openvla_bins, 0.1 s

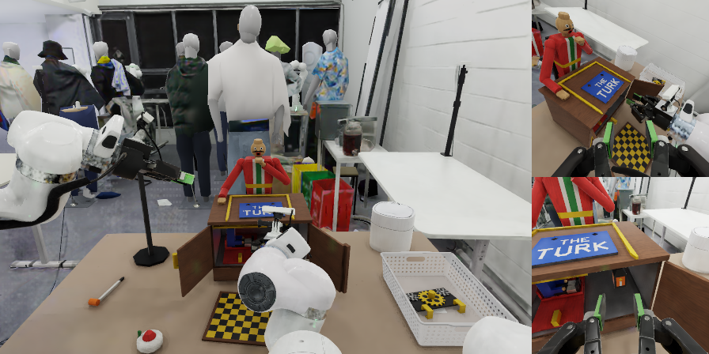R 45 172 916, 18 -8 98, 98 5 -17, 40. L -189 7 807, 83 30 47, 50 -5 -86, 42. Camera 623, -1 -94 -33

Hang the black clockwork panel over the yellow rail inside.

132 118 115 122 129 158 123 128 128 128 128 128 128 128
